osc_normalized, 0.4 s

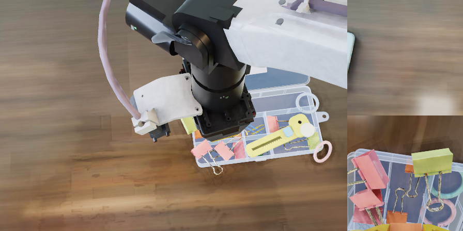R 260 -26 62, -3 0 -100, 98 21 -3, 17. L 270 354 322, 48 -1 -88, -1 -100 1, 94. Camera 12 17 707, 37 1 -93, -7 -100 -4

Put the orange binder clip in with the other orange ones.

[-0.005, 0.005, -0.021, -0.005, -0.004, 0.015, 0.71, 0.000, 0.000, 0.000, 0.000, 0.000, 0.000, -1.00]
